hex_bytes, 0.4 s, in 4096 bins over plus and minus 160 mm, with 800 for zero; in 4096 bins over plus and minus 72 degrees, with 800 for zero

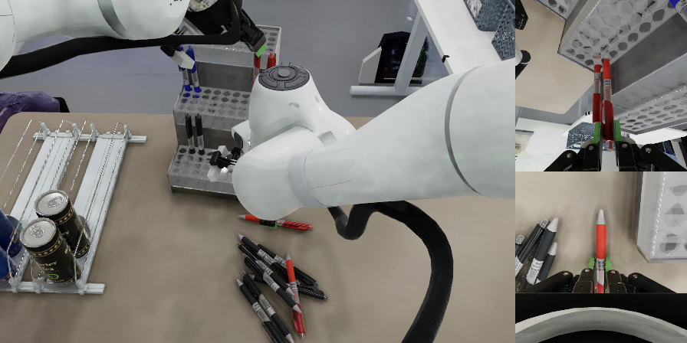R 43 706 480, -1 100 0, 17 0 99, 10. L 9 451 671, 48 82 32, -58 3 81, 15. Camera 719, 2 76 65, 100 -2 0

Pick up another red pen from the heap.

8057FB800800800800FFF8018078087FA807800F75
